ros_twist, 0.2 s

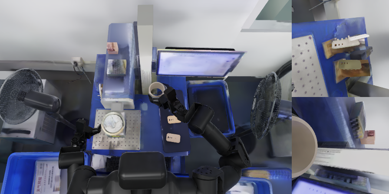R 482 -57 334, 72 59 -36, 64 -77 2, 84. L 363 326 100, 78 -23 -58, -29 -96 -2, 107. Camera 61 -22 1340, 35 1 -94, 1 -100 -1

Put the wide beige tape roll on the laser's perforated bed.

right_twist: {linear: {x: 0.027, y: 0.018, z: -0.294}, angular: {x: 0.01, y: 0.01, z: -0.05}}
right_gripper: {position: 0.043}
left_twist: {linear: {x: 0.000, y: 0.000, z: 0.000}, angular: {x: 0.00, y: 0.00, z: 0.00}}
left_gripper: {position: 0.107}
